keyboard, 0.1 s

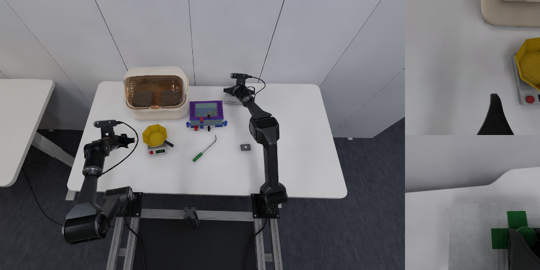R 186 984 782, 7 76 65, 99 0 -11, 16. L -377 851 420, -5 81 59, 100 0 9, 45. Camera 1079, -1 89 45, 100 2 0

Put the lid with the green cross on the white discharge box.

R> x16
